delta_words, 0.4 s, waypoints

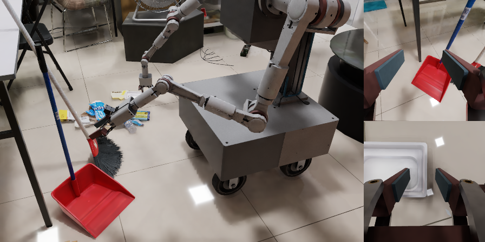R -252 1161 2049, -5 93 38, 100 4 2, 44. L -321 713 977, -81 59 3, 3 -1 100, 61. Base. Camera 1209, 0 56 83, 100 0 0

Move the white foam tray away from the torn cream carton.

R down 12 away 3 tipaway 0 close 1 L near 2 ccw 1 close 1 B500500500
